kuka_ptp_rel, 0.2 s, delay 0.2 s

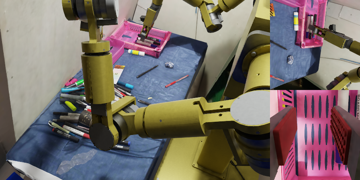R joints -54 92 -132 99 14 -115 -134, 541 -265 86, 27 1 -96, 1 -100 -1, 32. L joints -150 -82 115 -106 -64 97 -79, 530 128 405, 28 -74 -61, 11 -61 79, 82. Camera 119 747 865, 29 -61 -74, -91 -43 0

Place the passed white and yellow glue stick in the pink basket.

R: GRIP(33.4)
L: PTP_REL {A1 -0.10, A2 0.12, A3 -0.18, A4 0.05, A5 -0.19, A6 0.09, A7 0.08}
L: GRIP(82.9)
